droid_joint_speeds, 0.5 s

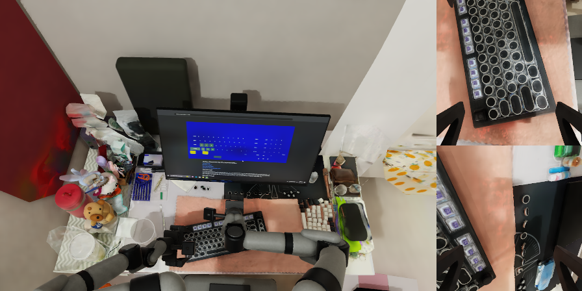R joints -41 27 -81 -124 -20 87 -24, 388 -2 104, 54 0 -84, 84 -1 54, 89. L joints -44 98 -86 -134 1 -5 -20, 243 164 116, 21 -57 -79, -97 0 -26, 89. Camera 33 25 1241, 49 3 -87, 4 -100 -2

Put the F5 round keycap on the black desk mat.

done
